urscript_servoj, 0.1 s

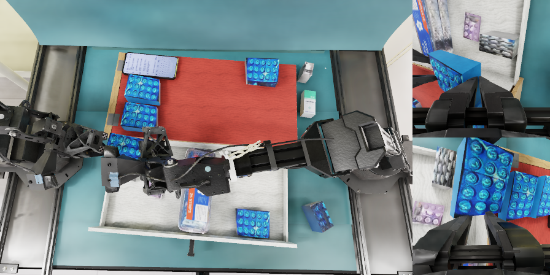R joints 10 41 -36 -30 63 13, -21 156 151, 37 46 -81, 91 -1 41, 14. L joints 0 -49 63 -9 46 100, -19 256 153, -10 -51 -85, 6 85 -52, 0. Camera -163 5 806, 28 0 -96, 2 -100 1
servoj([0.1738, 0.7136, -0.6317, -0.5152, 1.1037, 0.2254]) # right
rq_move(200) # right
servoj([-0.0029, -0.8567, 1.0919, -0.1520, 0.7991, 1.7452]) # left
rq_move(255) # left

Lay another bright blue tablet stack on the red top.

servoj([0.1756, 0.6391, -0.6763, -0.5006, 1.1769, 0.1714]) # right
servoj([0.0217, -0.8387, 0.9034, -0.1426, 0.9486, 1.7421]) # left
